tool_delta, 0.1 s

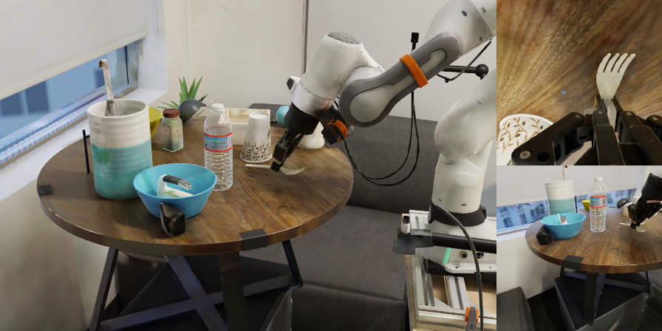R 70 555 1293, -37 91 17, -42 0 -91, 11. Camera 590, 0 39 92, 100 0 0

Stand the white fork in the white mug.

R486480442500519498489
